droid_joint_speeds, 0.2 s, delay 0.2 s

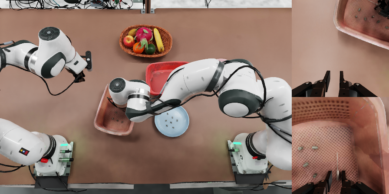R joints 52 49 24 -88 -24 133 103, 213 140 19, 0 -1 -100, -31 -95 1, 24. L joints -27 -21 0 -156 1 135 55, 345 356 189, 0 0 -100, -100 -9 0, 22. Camera -89 23 1049, 35 0 -94, -1 -100 0

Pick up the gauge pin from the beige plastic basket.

[-0.01, -0.01, 0.01, 0.01, 0.01, -0.02, -0.02, 0.76, 0.00, 0.00, 0.00, 0.00, 0.00, 0.00, 0.00, 0.75]
